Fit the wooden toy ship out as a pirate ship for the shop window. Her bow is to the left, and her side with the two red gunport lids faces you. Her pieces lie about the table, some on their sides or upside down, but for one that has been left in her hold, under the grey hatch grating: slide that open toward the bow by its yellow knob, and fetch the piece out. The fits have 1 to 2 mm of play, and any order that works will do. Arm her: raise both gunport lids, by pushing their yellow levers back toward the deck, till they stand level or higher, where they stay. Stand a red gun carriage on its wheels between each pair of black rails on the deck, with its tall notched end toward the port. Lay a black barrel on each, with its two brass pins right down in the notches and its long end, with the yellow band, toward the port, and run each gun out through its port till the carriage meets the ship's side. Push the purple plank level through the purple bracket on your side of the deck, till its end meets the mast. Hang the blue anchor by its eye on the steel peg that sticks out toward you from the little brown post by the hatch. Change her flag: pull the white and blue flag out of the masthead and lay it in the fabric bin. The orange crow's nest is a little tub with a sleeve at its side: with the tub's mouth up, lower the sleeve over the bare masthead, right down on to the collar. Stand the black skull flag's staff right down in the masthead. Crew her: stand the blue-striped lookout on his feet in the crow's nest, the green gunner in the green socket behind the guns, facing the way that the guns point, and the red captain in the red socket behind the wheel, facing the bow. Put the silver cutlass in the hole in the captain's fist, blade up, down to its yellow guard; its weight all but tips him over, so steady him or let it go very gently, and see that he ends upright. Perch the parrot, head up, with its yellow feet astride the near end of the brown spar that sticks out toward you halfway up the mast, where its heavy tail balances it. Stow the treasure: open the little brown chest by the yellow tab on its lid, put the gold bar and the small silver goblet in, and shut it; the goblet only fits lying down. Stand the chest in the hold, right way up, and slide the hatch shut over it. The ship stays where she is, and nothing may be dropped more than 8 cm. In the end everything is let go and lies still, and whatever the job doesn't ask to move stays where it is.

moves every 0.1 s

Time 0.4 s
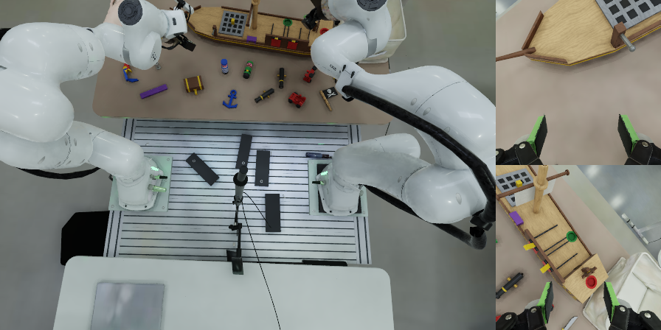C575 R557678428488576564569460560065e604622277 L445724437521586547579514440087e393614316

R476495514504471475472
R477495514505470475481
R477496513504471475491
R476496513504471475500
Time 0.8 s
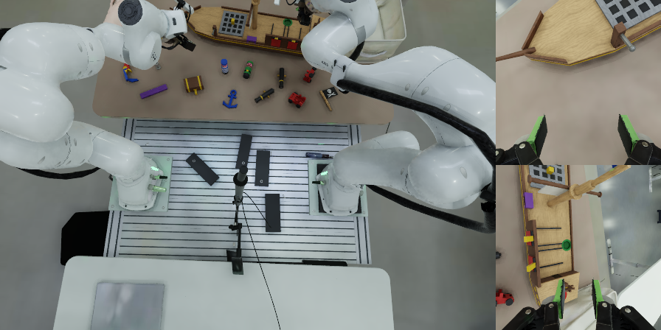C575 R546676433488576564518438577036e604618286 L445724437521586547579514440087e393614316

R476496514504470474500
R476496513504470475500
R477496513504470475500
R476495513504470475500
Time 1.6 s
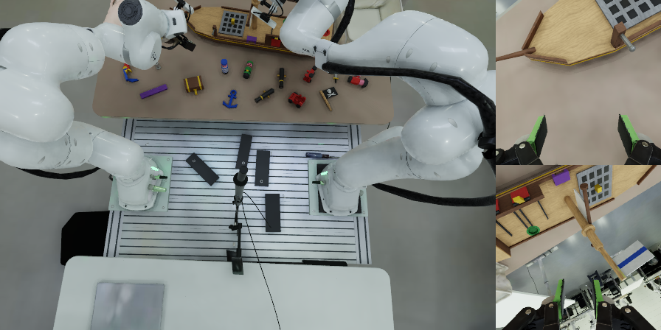C575 R524673443490577563411464529036e600614307 L445724437521586547579514440087e393614316

R477496514503470475500
R476496513503471475500
R480496511503477480500
R485497509502481484500
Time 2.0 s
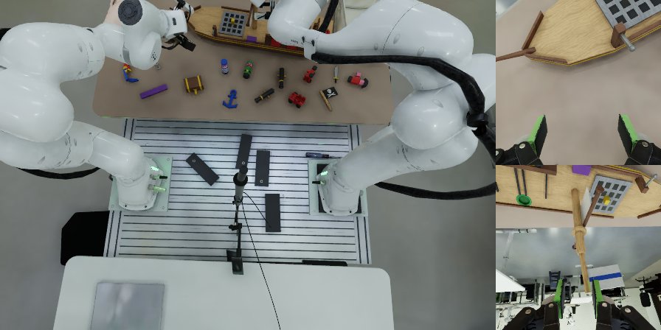C575 R515672448491577563401496491036e596615314 L445724437521586547579514440087e393614316

R491505510501487489500
R492512512501492493500
R495517512501496497500
R497516512
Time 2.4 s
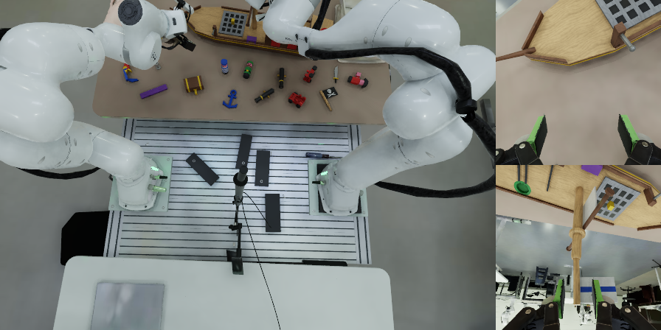C575 R512677452491578562402505480036e593615319 L445724437521586547579514440087e393614316

R500508507
R500502502
R500498499
hold
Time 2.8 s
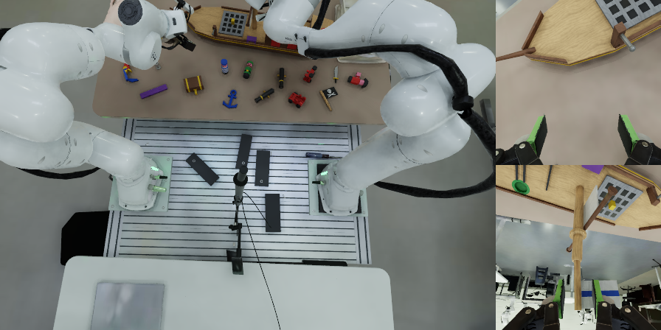C575 R513678453491578562402504480036e592615320 L445724437521586547579514440087e393614316

hold
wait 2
R499507506500503499500
R499514512500506499500
R497517517500504499500
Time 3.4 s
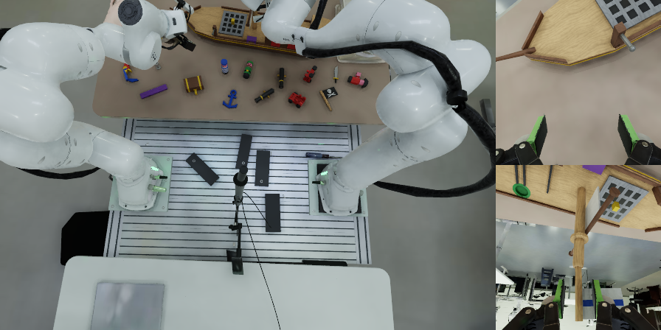C575 R513681455494578562401505484036e590616322 L445724437521586547579514440087e393614316

R497515516
R499511512
R499510510
R499507508
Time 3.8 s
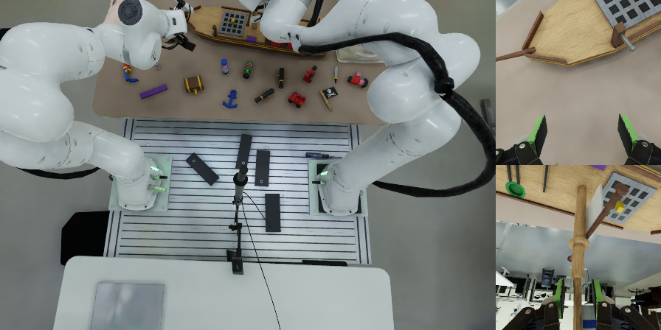C575 R512687460495578562401506485036e587617327 L445724437521586547579514440087e393614316

R500505507
R500502503
hold
hold
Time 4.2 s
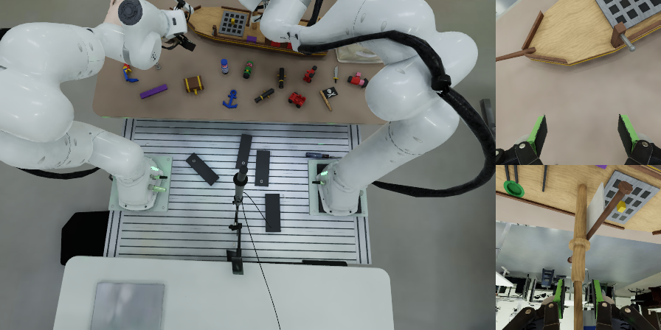C575 R512689461495578562401506485036e587617329 L445724437521586547579514440087e393614316

hold
R500499501500500500464
R500500501500500500464
R500500501500500500467
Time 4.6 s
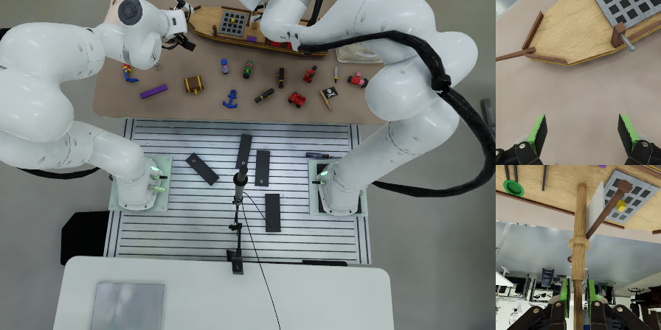C575 R512688461495578563401506485020e587617329 L445724437521586547579514440087e393614316

R500500500500500500477
R499500500500500500485
R499500500500500500485
R499493500500500500485
R499486500
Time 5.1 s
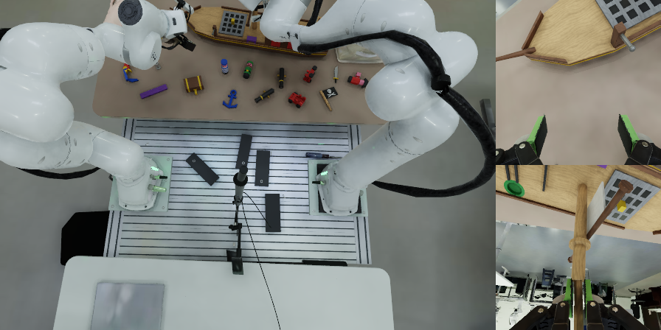C575 R512688461495578562401506485015e587617329 L445724437521586547579514440087e393614316

R499477500
R500470500501499501486
R502479499499500501490
R503487499499501501490
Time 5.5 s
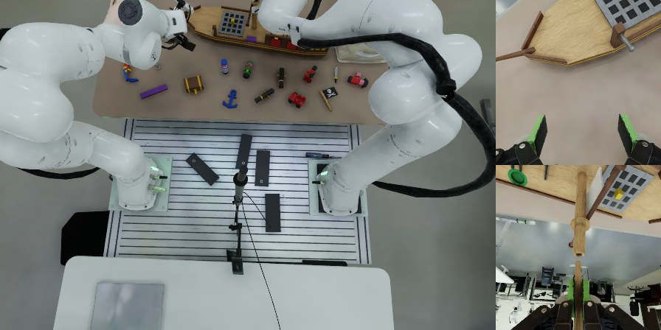C575 R512679461494578563401505485010e588617327 L445724437521586547579514440087e393614316

R500500500500500500490
R500500500
hold
R502495501
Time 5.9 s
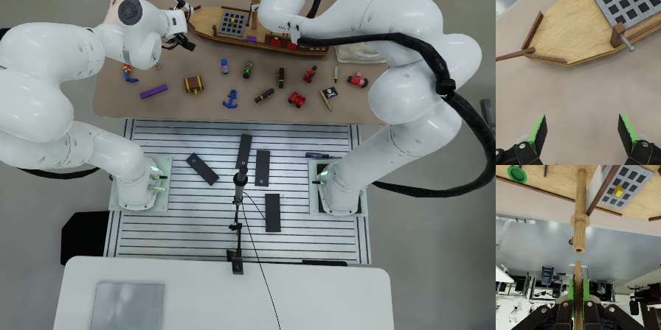C575 R512678462494577563401505485010e588617327 L445724437521586547579514440087e393614316

hold
hold
hold
hold
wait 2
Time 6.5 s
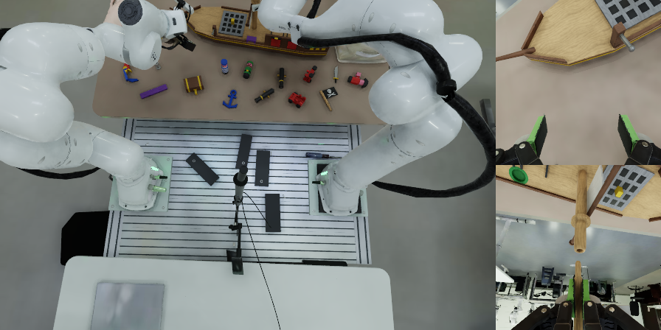C575 R512678462494578563401505485010e588617326 L445724437521586547579514440087e393614316

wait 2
R501496500500501501490
R502492499
R514498494498506505490
R524507489497510509490
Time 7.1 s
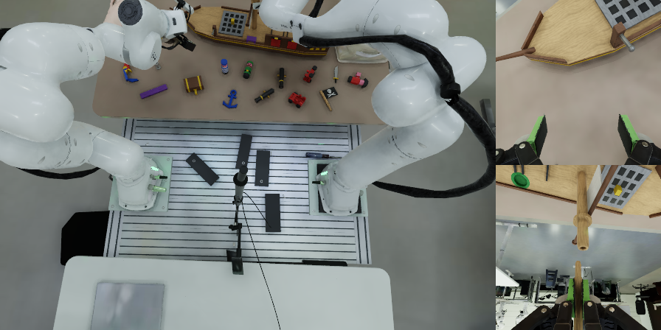C575 R515677460494579562400499491010e590616324 L445724437521586547579514440087e393614316

R542518481496516515490
R552523475495520520490
R560525473493522521490
R559523475493523521490
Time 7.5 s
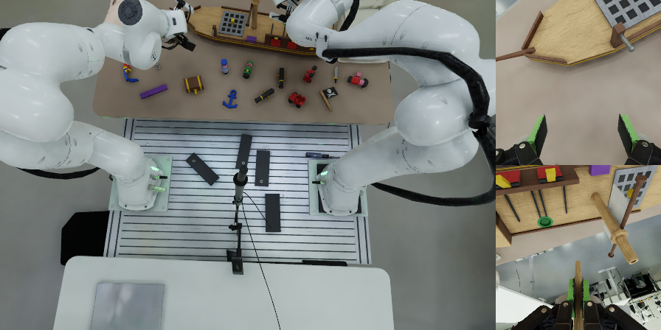C575 R538686450490582557407472523010e600615312 L445724437521586547579514440087e393614316

R560521481492525521490
R562519485492526522490
R565516491491526521490
R565514495491526521490
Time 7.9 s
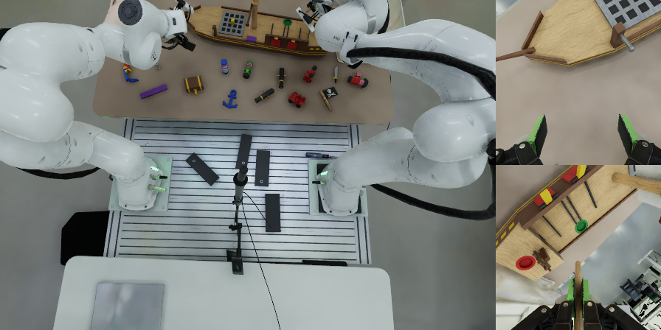C575 R561693445485584552432453556010e607615302 L445724437521586547579514440087e393614316

R564513497490527520490
R565512497489528520490
R562511497489527518490
R560511498490526517491
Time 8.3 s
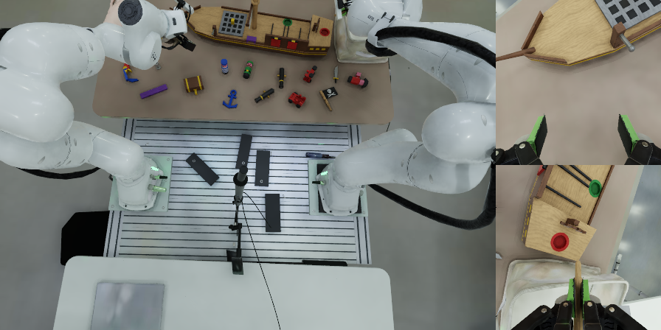C575 R592699443479587545483451586010e612616300 L445724437521586547579514440087e393614316

R550512501490523515491
R544514504491521513491
R534518510491521512490
R530523512491521512491
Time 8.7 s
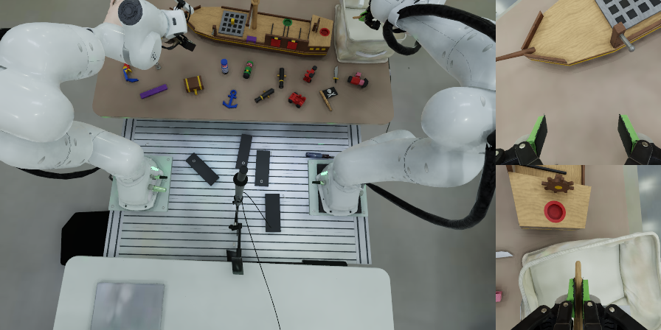C575 R610706445476588541521464591010e612616306 L445724437521586547579514440087e393614316

R523529518490521512491
R519532522490521511491
R512539528489522511491
R509544530489523512490
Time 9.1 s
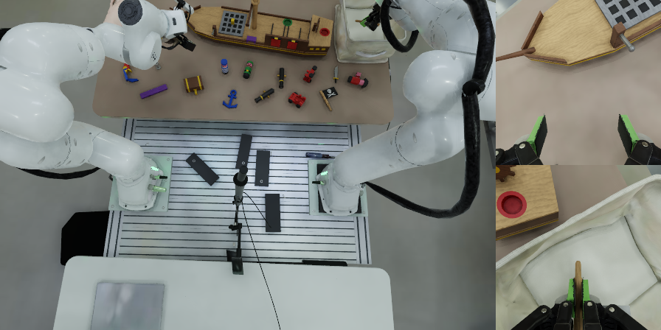C575 R617721453472589535555485582010e606616324 L445724437521586547579514440087e393614316

R507539528491519510491
R505531524493515507490
R503522514495510505491
R503520507497505503491
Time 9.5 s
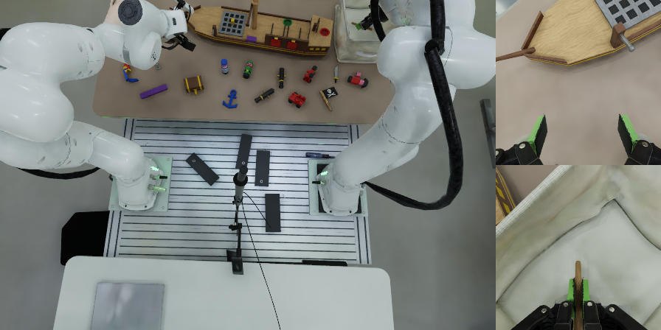C575 R619734460470590532571498570010e599621342 L445724437521586547579514440087e393614316

R502519503
R501517502
R501510502
R501503502
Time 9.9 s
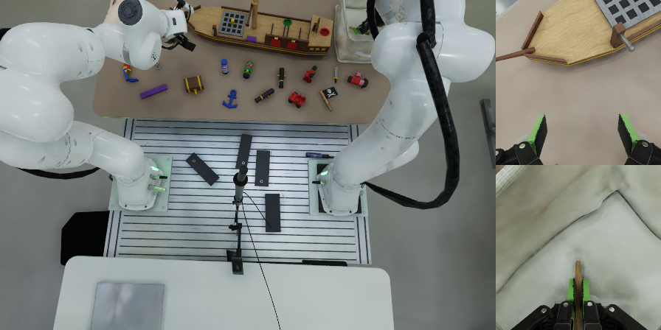C575 R619740461470590532572499570010e598623346 L445724437521586547579514440087e393614316

R501499501
hold
hold
hold
hold
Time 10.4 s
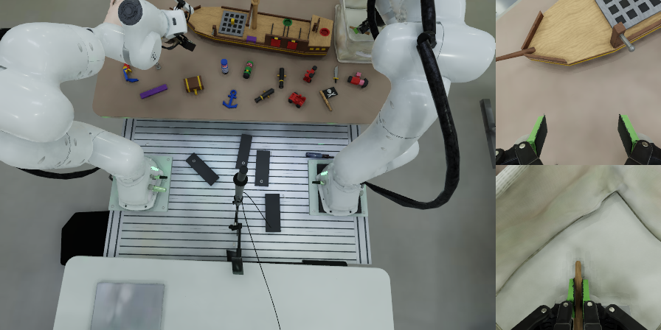C575 R620739461470590532572499570010e598623346 L445724437521586547579514440087e393614316

R500503500498499497491
R500505500496499495491
R500507501496500496491
R501507501
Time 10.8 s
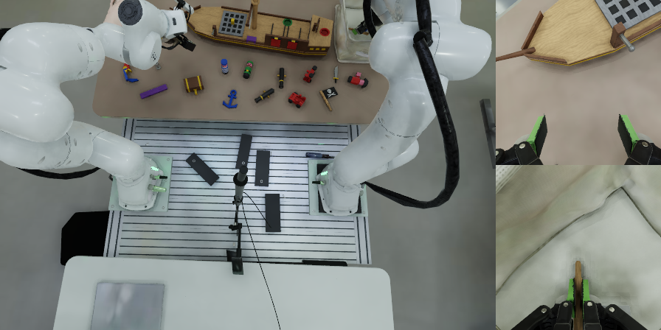C575 R619742461473592528571499571010e597623347 L445724437521586547579514440087e393614316

R502507500
R501507500
R500508501
R500509500
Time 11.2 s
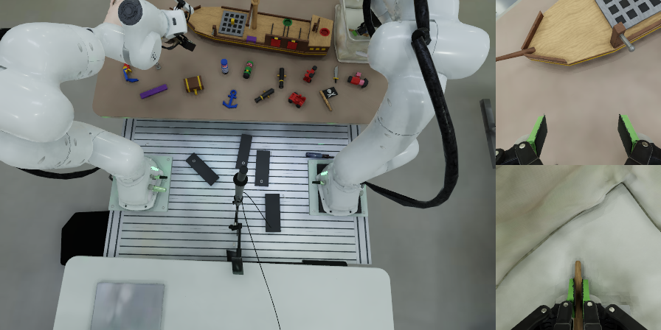C575 R620743461473592529571499571010e597624348 L445724437521586547579514440087e393614316

R500509500
R500507500
R499505500
R499504500
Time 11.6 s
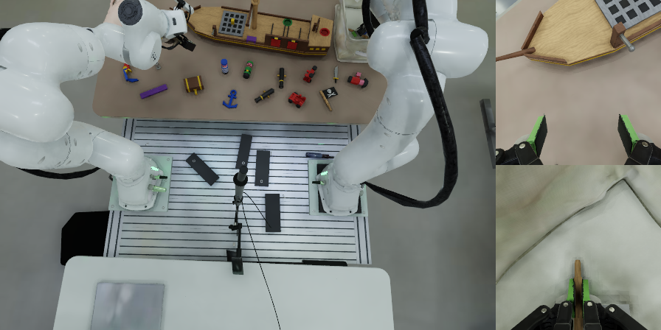C575 R620744461473592529571499571010e596624349 L445724437521586547579514440087e393614316

R499504500
R499504500
R499503500
R500503500
R500503500
R500503500
R500503500
R500503500
R500503499
R500503499
R500502499500500500516 L509496506497497500460
R500502499500500500516 L519492512493495500460
R500502499500500499516 L536485524487491501460
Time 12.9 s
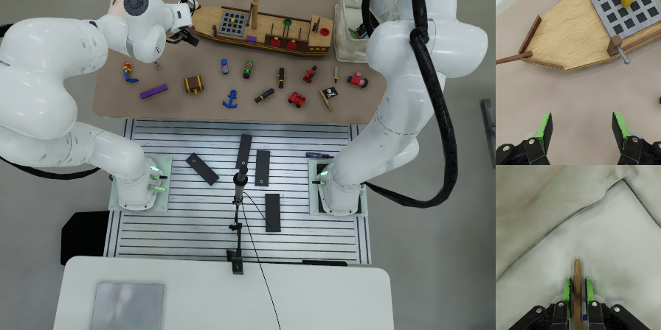C575 R620744461473592529571498570022e596624349 L450722439519589542582509443070e396614320

R499502499500500500507 L545483531483488501462
R502492496 L552485535481485503471
R504481494 L553490536480484503480
R506467492 L552495536480484505489
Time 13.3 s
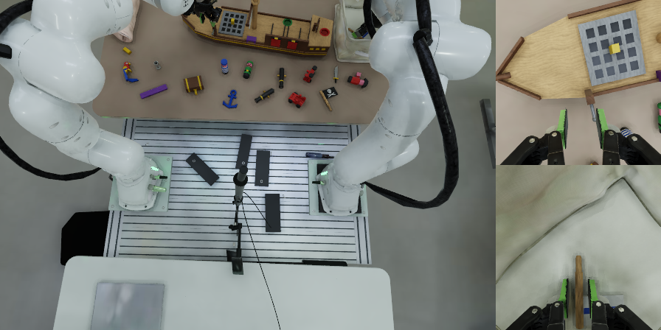C575 R621741460473592529571498571026e597623347 L471718452510598520592498462037e406618341

R506460493 L548497534482485505500
R504476495 L530498521489490504500
R501482493498502499500 L525498517492492504500
R498480490497503499500 L523498515491491504500
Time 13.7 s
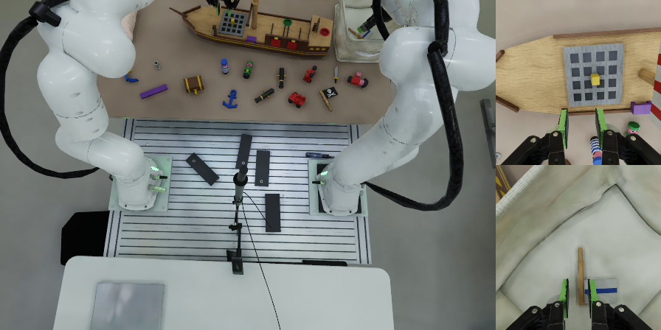C575 R621732457474593527572499570026e601620338 L485717460502600504597498477036e416629361

R492463478496506498500 L525507517493495503500
R489455468494509499500 L519518515498498501500
R483452461492512497500 L505519505
R482451460491514497500 L500514501
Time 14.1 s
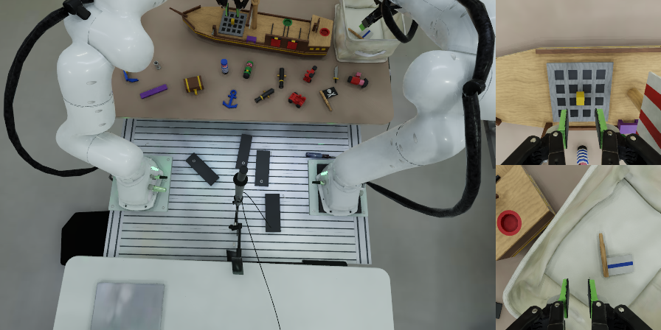C575 R615714444479595521581504559026e607616320 L491724464501600499598499480036e422638369

R481454457491516495500 L499509500
R481458454490517495500 L500504501
R478464453490519494500
R476468453490520493500
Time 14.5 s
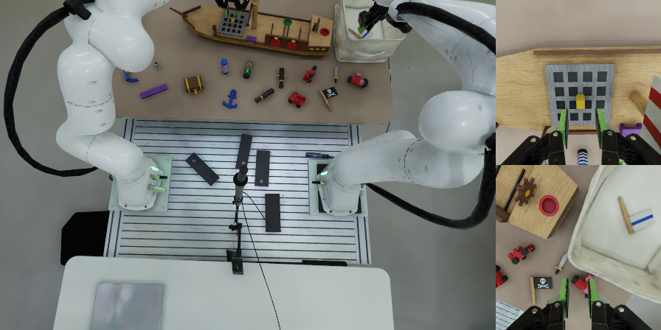C575 R605699425490599510594506535026e611616302 L491725464501600500598499480036e422638370

R479475458491518493500
R482479463492517494500
R489484474495512496500
R492486481498507496500
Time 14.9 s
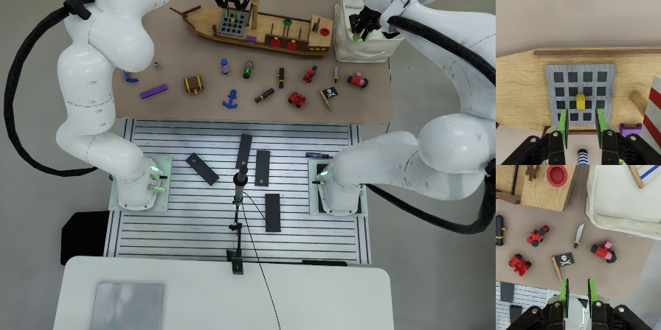C575 R597692412499600501599501515026e610617294 L491725464501600500598499481036e422638370

R496487486500504498500
R496488487
R499491493
R501496498
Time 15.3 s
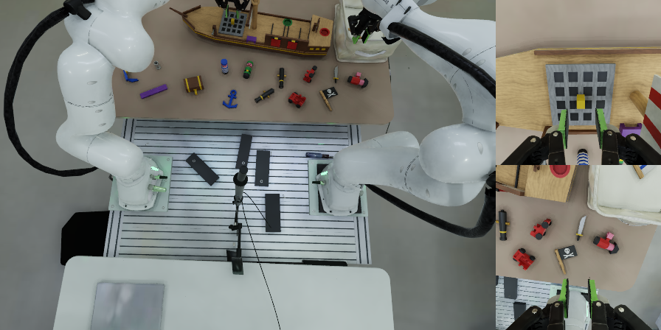C575 R595688408500600501599500513026e610618290 L491725464501600500598499481036e422638370

R502498501
R502498501
R502497500
R502497500
R501498500
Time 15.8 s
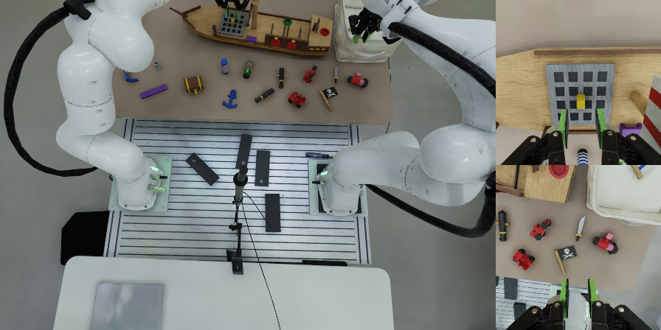C575 R596688408500600501599500513026e610618290 L491725464501600500598499481036e422638370

hold
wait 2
L499506500
L499512501499501500500
L500516501
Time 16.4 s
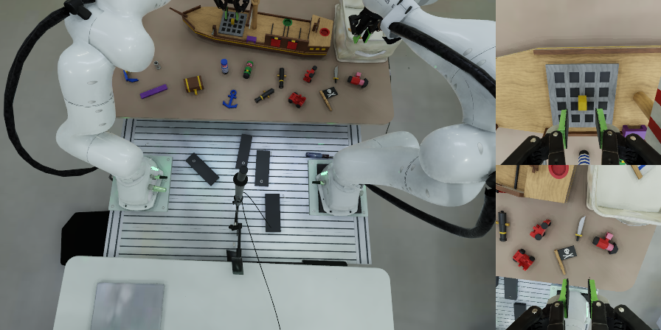C575 R596688408500600501599500513026e610618290 L490728464500600499598500480036e422638370

L501516502
L501512501
L500511501
L501509501
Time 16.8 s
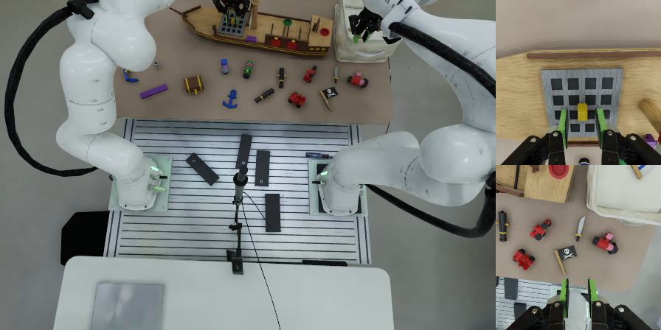C575 R596688408500600501599500513026e610618290 L490733464500600499598499480036e422639371

L501507501
L501503501
hold
hold
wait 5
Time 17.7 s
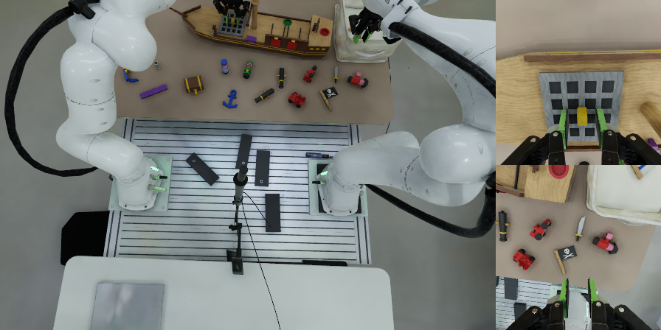C575 R596688408500600501599500513026e610618290 L491734464501600499598499480036e423640371

L500500500500500500464
L500500500500500500464
L500500500500500500467
L500500500500500500477
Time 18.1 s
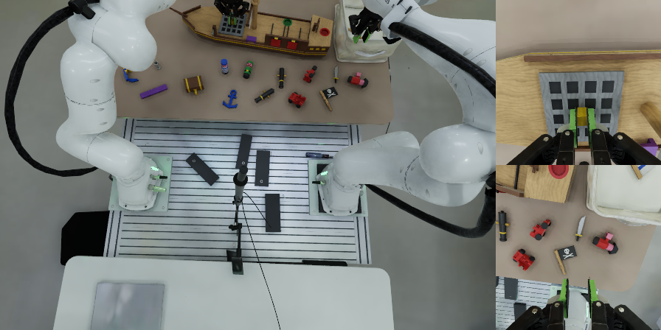C575 R596688408500600501599500513026e610618290 L491734464501600499598499480014e423640371

L485500503500500500486
L470500506500500500488
L472500505500500500488
L478500504501500499488
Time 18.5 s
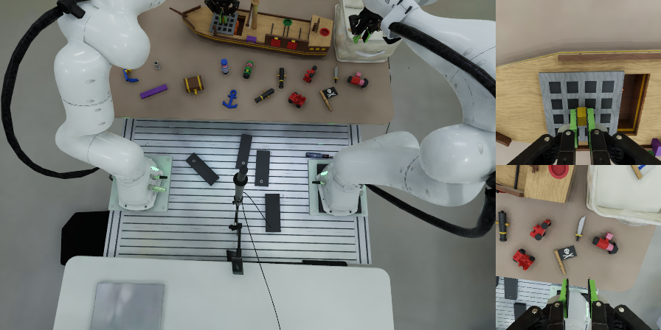C575 R596688408500600501599500513026e610618290 L481734466500600499598499480013e419637370

L483500504
L476500505
L484500503
L491500502
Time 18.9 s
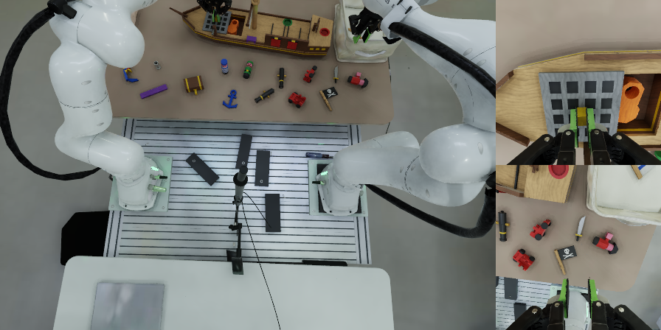C575 R596688408500600501599500513026e610618290 L474734468501600499598499480013e416635369

L492500502
L488500503
L488500502
L492500502
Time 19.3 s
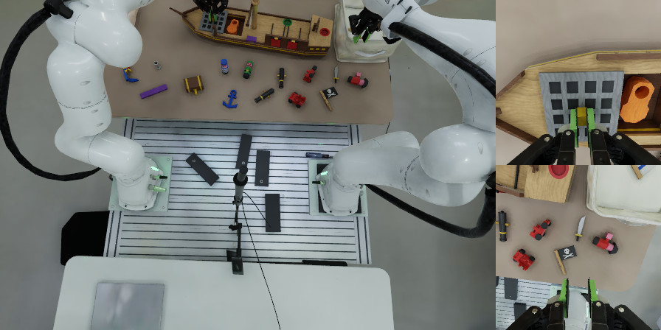C575 R596688408500600501599500513026e610618290 L471734468501600499598499480013e415634369

L493500502
L492500502
L491500502
L493500502
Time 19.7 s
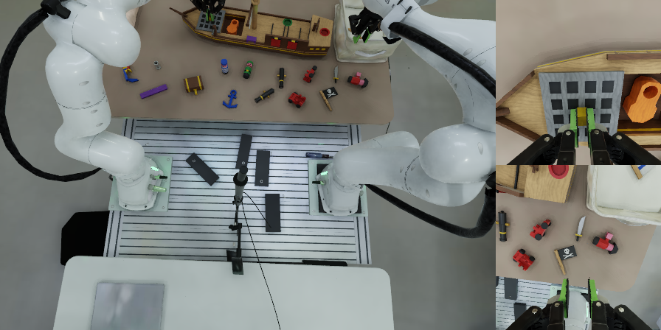C575 R596688408500600501599500513026e610618290 L468734469501600499598499480013e414634369

L497500501
hold
hold
hold
R492507495499495499533 L500500500500500500518
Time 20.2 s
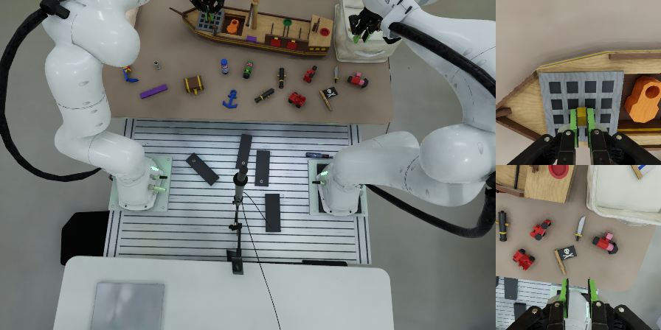C575 R596688408500600501599500513026e610618290 L467734469501600499598499480013e414634369

R484513490498491498533 L500500500500500500518
R469526481498484497530 L500500500500500500517
R462533476498478497520 L500500499500500500509
R457539473497476497512 L500488499
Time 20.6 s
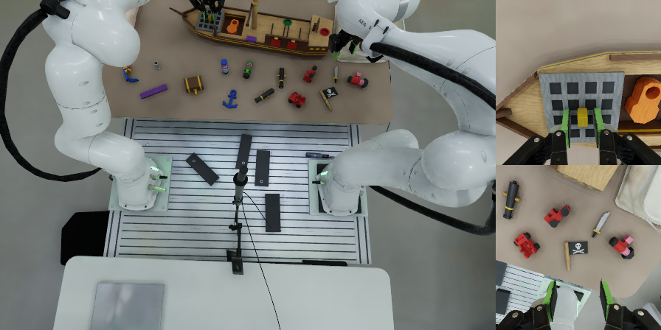C575 R584697401504600497593497536056e611618289 L467734469501600500598499480030e414634369

R458538474496476497500 L500476499
R458537475496476498500 L492469492
R456538474495476498500 L485473486
R460535477495478499500 L469476472
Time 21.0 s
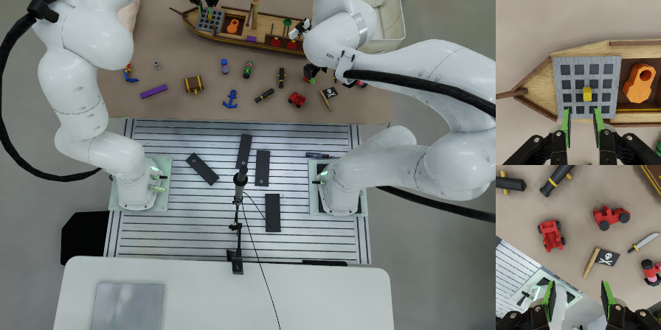C575 R566713390510599493574497567059e611617292 L465724467501600500598499480030e412630364

R464531480495481499500 L458475462
R478529487497488500500 L452472454
R488530490498493500500 L453473456
R497526496 L454475457500501500500
